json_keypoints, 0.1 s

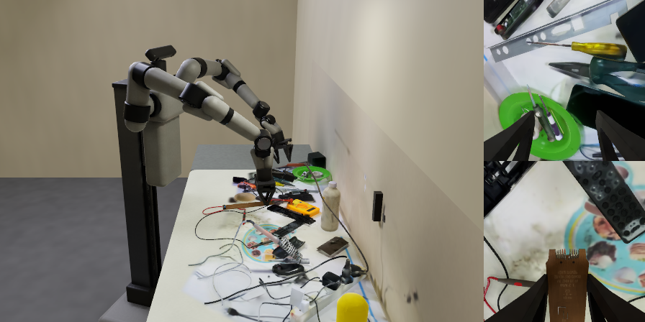R 465 -90 101, 5 4 -100, 45 -89 -2, 34. L 416 322 115, 30 -4 -95, -94 14 -31, 55. Camera 938 -1578 827, -34 88 -34, 93 36 0
{"right": {"points": [458.8, -95.4, 221.0, 452.8, -66.1, 101.7, 477.1, -113.9, 100.8]}, "left": {"points": [379.5, 327.6, 228.9, 380.6, 327.6, 103.3, 450.8, 316.9, 126.0]}}

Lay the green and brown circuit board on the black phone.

{"right": {"points": [474.7, -49.7, 243.5, 477.7, -32.7, 124.3, 488.6, -49.5, 123.9]}, "left": {"points": [361.6, 266.6, 242.3, 361.7, 276.7, 117.1, 431.0, 258.8, 137.9]}}
